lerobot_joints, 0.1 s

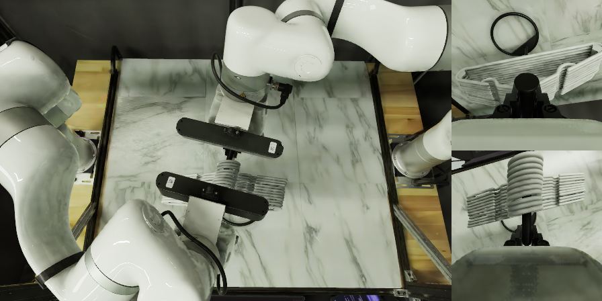R joints 2 18 -105 19 82 -77, -90 49 340, -30 7 -95, 26 97 -1, 12. L joints -41 15 -101 24 97 -116, -242 90 333, 43 -11 -90, 26 97 0, 12. Camera -321 66 970, 34 0 -94, 1 -100 1
{"right_j1.pos": 2.2, "right_j2.pos": 18.2, "right_j3.pos": -105.4, "right_j4.pos": 18.7, "right_j5.pos": 81.9, "right_j6.pos": -77.3, "right_grip.pos": 13, "left_j1.pos": -40.8, "left_j2.pos": 14.6, "left_j3.pos": -101.1, "left_j4.pos": 24.2, "left_j5.pos": 97.4, "left_j6.pos": -115.9, "left_grip.pos": 13}

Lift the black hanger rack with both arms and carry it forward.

{"right_j1.pos": 2.3, "right_j2.pos": 17.4, "right_j3.pos": -103.2, "right_j4.pos": 18.9, "right_j5.pos": 80.2, "right_j6.pos": -77.8, "right_grip.pos": 0, "left_j1.pos": -40.7, "left_j2.pos": 14.1, "left_j3.pos": -99.3, "left_j4.pos": 24.2, "left_j5.pos": 96.2, "left_j6.pos": -116.4, "left_grip.pos": 0}
